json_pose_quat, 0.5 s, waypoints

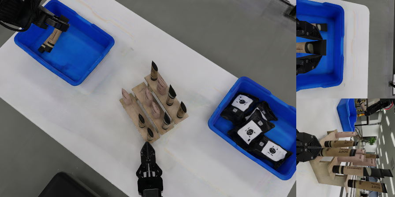R 416 -75 57, 76 63 -19, 64 -77 0, 0. L 574 401 170, 42 -1 -91, -2 -100 1, 37. Camera 309 -149 1027, 24 17 -96, 58 -81 0
{"right": {"position": [0.416, -0.075, 0.057], "rotation": [0.217, -0.724, -0.262, -0.600], "gripper": 0.000}, "left": {"position": [0.574, 0.401, 0.170], "rotation": [0.005, 0.977, -0.008, 0.213], "gripper": 0.037}}

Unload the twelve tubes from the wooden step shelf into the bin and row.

{"right": {"position": [0.413, -0.076, 0.048], "rotation": [0.215, -0.732, -0.263, -0.591]}, "left": {"position": [0.573, 0.424, 0.151], "rotation": [-0.003, 0.982, -0.005, 0.191], "gripper": 0.026}}
